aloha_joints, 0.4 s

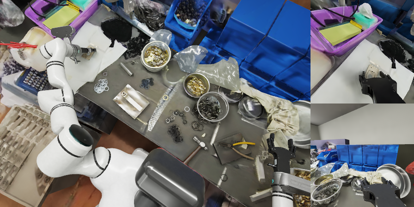R joints -11 121 -56 -105 -102 -59 117, 420 -332 194, 93 24 -26, 26 -97 3, 64. L joints -18 -83 44 36 142 60 -165, 354 655 27, 46 22 -86, 61 -78 13, 64. Camera 102 46 933, 22 15 -96, 55 -83 0
[-0.310, -1.453, 0.771, 0.624, 2.477, 1.041, -2.874, 1.00, -0.184, 2.105, -0.980, -1.825, -1.782, -1.030, 2.044, 1.00]

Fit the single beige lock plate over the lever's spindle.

[-0.294, -1.423, 0.766, 0.567, 2.395, 1.048, -2.638, 1.00, -0.184, 2.105, -0.980, -1.825, -1.782, -1.030, 2.044, 1.00]
